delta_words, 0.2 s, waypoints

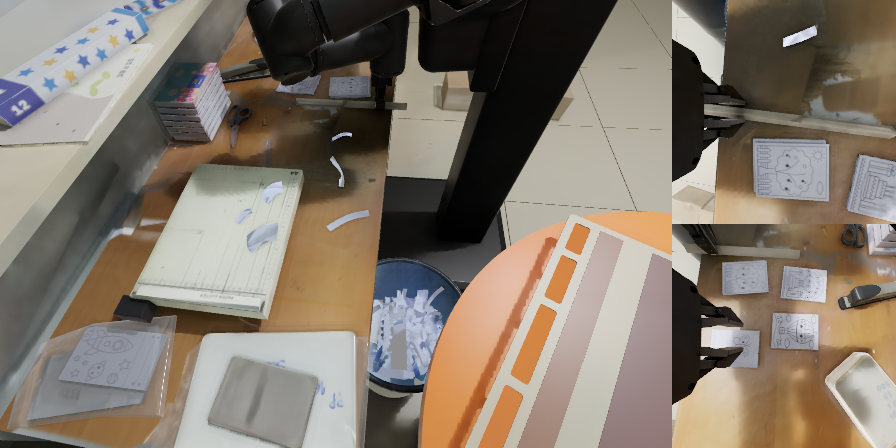R -3 523 1090, -12 99 -9, 13 11 98, 34. L 81 600 813, 0 100 5, 5 -5 100, 23. Camera 620, -6 83 56, 100 7 0

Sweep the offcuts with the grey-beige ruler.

R right 0 open 1 L left 3 down 4 near 29 tipnear 1 ccw 2 close 7
